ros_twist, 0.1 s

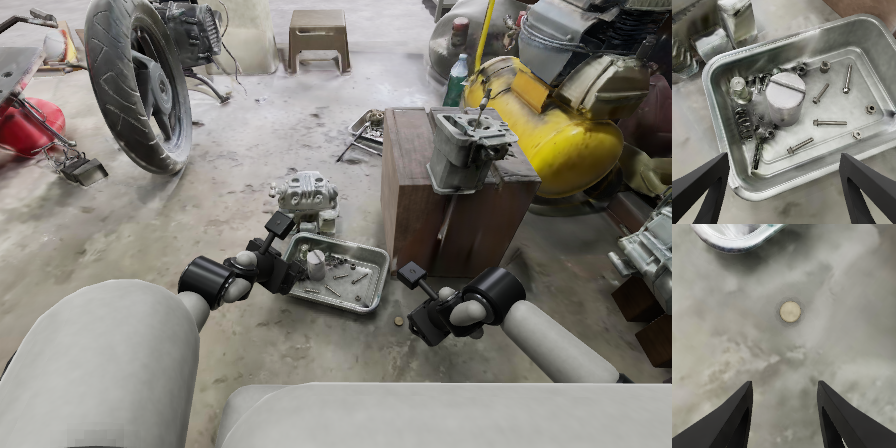R 379 -106 88, 27 22 -94, 61 -79 0, 40. L 487 168 143, 57 -43 -70, -60 -80 0, 70. Base. Camera 66 61 723, 68 1 -73, 1 -100 -1

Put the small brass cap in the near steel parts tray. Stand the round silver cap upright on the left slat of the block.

right_twist: {linear: {x: 0.000, y: 0.000, z: 0.000}, angular: {x: 0.00, y: 0.00, z: 0.00}}
right_gripper: {position: 0.040}
left_twist: {linear: {x: 0.000, y: 0.000, z: 0.000}, angular: {x: 0.00, y: 0.00, z: 0.00}}
left_gripper: {position: 0.072}
cmd_vel: {linear: {x: 0.022, y: -0.001}, angular: {z: 0.00}}
